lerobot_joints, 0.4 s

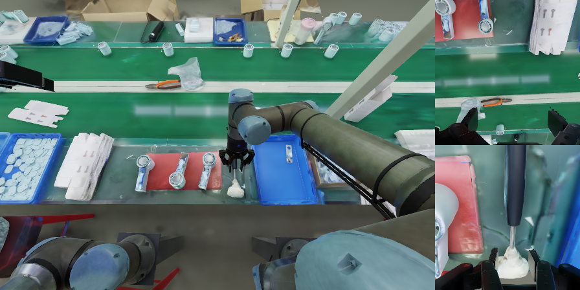R joints 103 -77 113 -99 -85 -170, 329 -67 73, -46 -3 -89, 5 -100 1, 42. L joints 86 -121 103 -101 -89 -1, 379 417 475, 49 -1 -87, 4 100 1, 88. Camera 108 4 760, 43 1 -90, 3 -100 0
{"right_j1.pos": 103.4, "right_j2.pos": -77.3, "right_j3.pos": 113.4, "right_j4.pos": -99.2, "right_j5.pos": -85.2, "right_j6.pos": -169.5, "right_grip.pos": 48, "left_j1.pos": 86.3, "left_j2.pos": -121.2, "left_j3.pos": 102.7, "left_j4.pos": -101.1, "left_j5.pos": -89.4, "left_j6.pos": -0.6, "left_grip.pos": 100}

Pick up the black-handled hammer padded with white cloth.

{"right_j1.pos": 102.6, "right_j2.pos": -77.5, "right_j3.pos": 113.9, "right_j4.pos": -98.9, "right_j5.pos": -85.0, "right_j6.pos": -170.5, "right_grip.pos": 48, "left_j1.pos": 86.3, "left_j2.pos": -121.2, "left_j3.pos": 102.7, "left_j4.pos": -101.1, "left_j5.pos": -89.4, "left_j6.pos": -0.6, "left_grip.pos": 95}
